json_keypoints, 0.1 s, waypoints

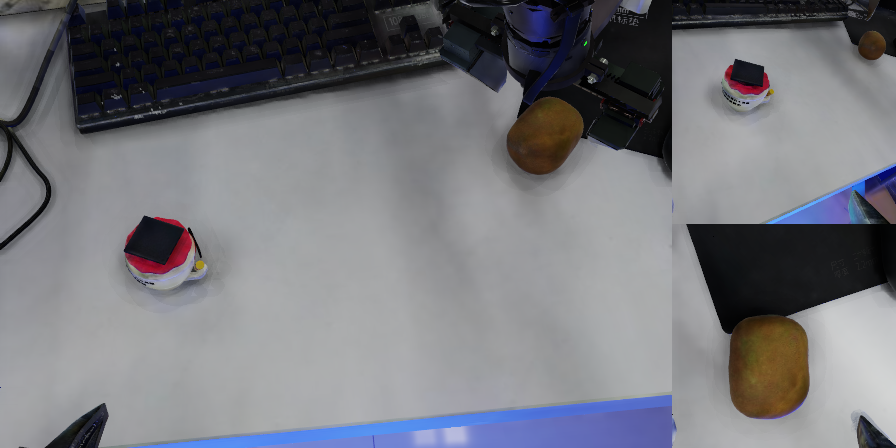R 417 -235 83, 22 -25 -94, -71 -71 2, 83. L 189 151 110, 76 -52 -39, -43 -85 30, 83. Camera -36 -9 624, 55 -6 -83, -12 -99 0
{"right": {"points": [390.1, -205.0, 196.5, 453.6, -198.5, 82.4, 380.6, -271.7, 84.5]}, "left": {"points": [98.5, 213.8, 157.1, 167.3, 107.3, 125.5, 211.5, 195.4, 94.2]}}

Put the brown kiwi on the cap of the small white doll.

{"right": {"points": [401.1, -214.5, 156.9, 464.8, -207.4, 43.0, 392.0, -280.9, 44.7]}}
